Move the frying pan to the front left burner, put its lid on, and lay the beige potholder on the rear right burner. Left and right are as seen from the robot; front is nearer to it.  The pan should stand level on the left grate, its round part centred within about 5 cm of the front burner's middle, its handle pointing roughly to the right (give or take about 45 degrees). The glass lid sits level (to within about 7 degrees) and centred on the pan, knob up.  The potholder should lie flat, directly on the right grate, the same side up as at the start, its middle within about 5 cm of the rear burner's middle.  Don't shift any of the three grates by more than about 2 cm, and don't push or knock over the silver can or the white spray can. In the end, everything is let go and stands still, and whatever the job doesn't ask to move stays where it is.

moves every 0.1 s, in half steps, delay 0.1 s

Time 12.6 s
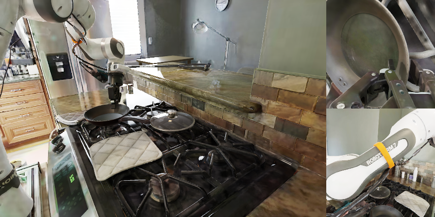C522 R436583464496585448508552585030e412472395

R503492508
R503492508
R503492508
R504492507
R504492507
R504492507
R505468522
R505446534
R518414542505496503500
R530394545508492504500
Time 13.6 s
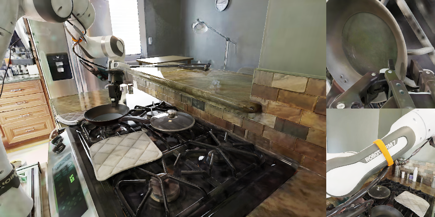C522 R437579466497586449508551585030e412472395

R564406510515482508509
R597424474522472510509
R620448437527466512513
R632468416531462511507
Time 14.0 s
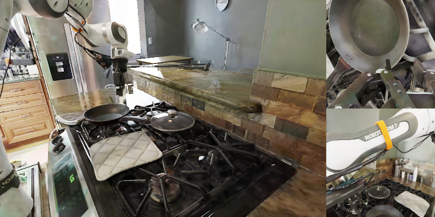C522 R446566469499589455500545589040e411469391

R630478404533460510512
R621482401533460510507
R613480402535458510511
R610480405534458508507
